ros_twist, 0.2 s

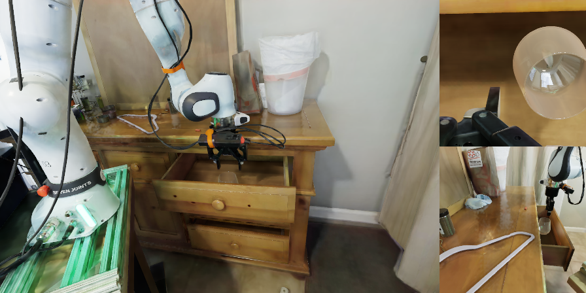R 446 64 -88, 2 2 -100, -81 58 -1, 78. Camera 230 -579 348, 25 86 -45, 94 -33 -11

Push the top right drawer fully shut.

twist: {linear: {x: 0.013, y: -0.132, z: 0.018}, angular: {x: 0.16, y: -0.08, z: -0.24}}
gripper: {position: 0.066}
